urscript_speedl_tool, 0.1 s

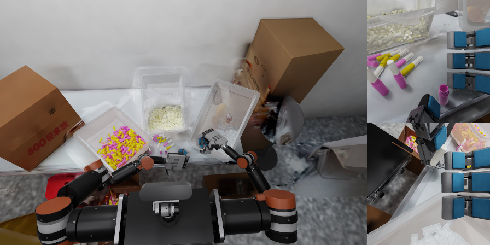R 121 1195 548, -36 88 -31, 14 -28 -95, 3, tips -98 -73 130, -86 -90 120, -54 -96 104, -29 -110 98. L -46 1339 549, -24 58 78, 93 -7 35, 24, tips -102 69 133, -93 105 129, -66 119 126, -38 130 118. Camera 1370, 1 84 53, 100 -1 0

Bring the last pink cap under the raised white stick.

speedl(in_tool([0.000, 0.000, 0.000, 0.00, 0.00, 0.00]), a=5) # right
rq_move(251) # right
set_thumb([0.000, 0.000, 0.000]) # right
set_index([0.000, 0.000, 0.000]) # right
set_middle([0.000, 0.000, 0.000]) # right
set_ring([0.000, 0.000, 0.000]) # right
speedl(in_tool([0.000, 0.000, 0.000, -0.41, 0.54, 0.27]), a=5) # left
rq_move(207) # left
set_thumb([0.000, 0.000, 0.000]) # left
set_index([0.000, 0.000, 0.000]) # left
set_middle([0.000, 0.000, 0.000]) # left
set_ring([0.000, 0.000, 0.000]) # left
